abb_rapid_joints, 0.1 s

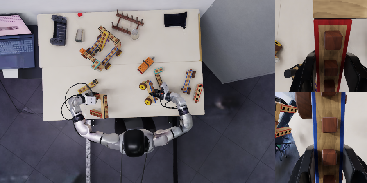R joints -36 -70 24 3 92 47 40, 291 -125 137, 32 88 -35, 56 -47 -68, 31. L joints -60 80 -45 39 -40 -25 -92, 294 242 156, 15 -68 -72, -97 6 -25, 31. Camera 240 -24 1505, 5 -1 -100, -9 -100 0
T_ROB_R: MoveAbsJ [-36.3,-69.7,23.8,3.0,91.6,47.0,40.2], vmax, fine, tool0;
T_ROB_R: g_MoveTo 31.2;
T_ROB_L: MoveAbsJ [-59.7,80.3,-45.5,39.1,-40.4,-25.5,-91.8], vmax, fine, tool0;
T_ROB_L: g_MoveTo 31.3;

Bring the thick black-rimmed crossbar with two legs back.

T_ROB_R: g_MoveTo 0.0;
T_ROB_L: MoveAbsJ [-68.3,77.6,-53.1,30.2,-29.2,-27.7,-91.7], vmax, fine, tool0;
T_ROB_L: g_MoveTo 0.0;
